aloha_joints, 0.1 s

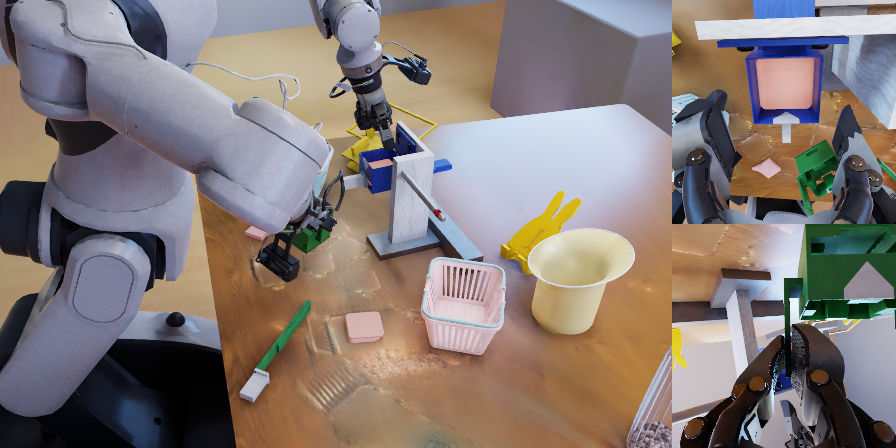R joints 1 -52 -43 -121 -175 -31 3, 297 -5 116, 35 60 -72, -75 64 17, 4. L joints 129 94 -109 -110 -118 20 2, 410 151 206, 28 10 -96, 30 -95 -1, 74. Camera 282 -989 822, 3 81 -59, 100 -3 0
[2.252, 1.639, -1.901, -1.918, -2.057, 0.353, 0.041, 0.61, 0.014, -0.906, -0.757, -2.107, -3.059, -0.535, 0.058, 0.03]

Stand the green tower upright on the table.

[2.252, 1.639, -1.901, -1.918, -2.057, 0.353, 0.041, 0.62, 0.168, -1.096, -0.962, -2.064, -3.062, -0.524, 0.187, 0.00]
